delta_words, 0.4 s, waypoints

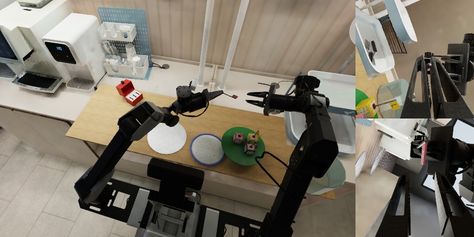R 290 563 503, -80 34 49, -33 42 -84, 22. L 184 584 551, 93 -10 36, 5 -92 -39, 3. Camera 904, 0 82 58, 100 0 0

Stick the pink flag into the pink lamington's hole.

R right 1 up 4 away 1 tipnear 3 cw 1 tipleft 5 open 1 L right 26 up 9 near 10 tipnear 1 cw 1 tipright 4 close 3
